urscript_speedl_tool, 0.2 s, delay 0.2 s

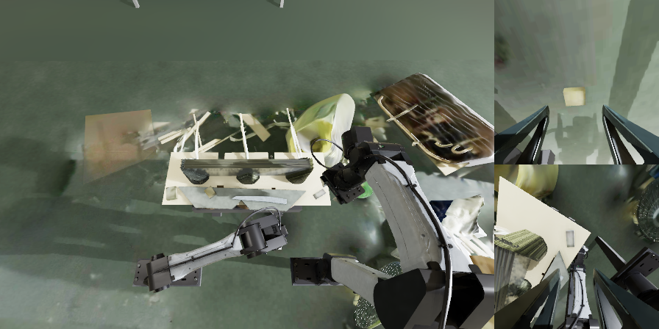R 264 598 176, 0 100 0, 50 0 -86, 47. L 69 1088 57, -3 100 0, -17 0 -99, 76. Camera 1138, 0 91 41, 100 0 0

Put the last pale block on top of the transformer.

speedl(in_tool([0.000, 0.000, 0.000, 0.00, 0.00, 0.00]), a=5) # right
rq_move(131) # right
speedl(in_tool([-0.009, 0.003, 0.025, 0.00, 0.00, 0.00]), a=5) # left
rq_move(59) # left
